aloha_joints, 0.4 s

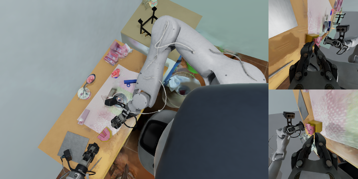R joints 3 -61 -46 -113 79 -10 -28, 332 49 164, 40 73 -56, -25 -50 -83, 2. L joints 38 -31 -14 -81 -42 -14 -51, 372 184 159, 5 -85 -53, 4 -53 85, 0. Camera 228 -7 972, 10 -22 -97, -90 -43 0
[0.671, -0.543, -0.243, -1.414, -0.731, -0.249, -0.896, 0.00, 0.052, -1.059, -0.794, -1.975, 1.384, -0.173, -0.480, 0.02]

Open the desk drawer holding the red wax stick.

[0.671, -0.543, -0.243, -1.414, -0.731, -0.249, -0.896, 0.00, 0.187, -0.922, -0.879, -2.149, 1.274, -0.051, -0.593, 0.12]
